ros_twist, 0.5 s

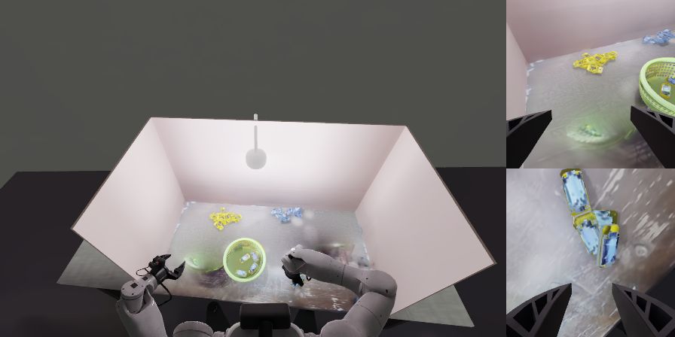R 325 -139 89, 0 -1 -100, -83 -55 0, 40. L 366 411 229, 76 -31 -56, -39 -92 -3, 90. Camera -52 13 1322, 68 2 -73, 1 -100 -2

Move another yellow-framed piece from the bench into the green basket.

right_twist: {linear: {x: -0.011, y: -0.027, z: -0.020}, angular: {x: 0.00, y: -0.01, z: -0.05}}
right_gripper: {position: 0.041}
left_twist: {linear: {x: 0.000, y: 0.000, z: 0.000}, angular: {x: 0.00, y: 0.00, z: 0.00}}
left_gripper: {position: 0.090}
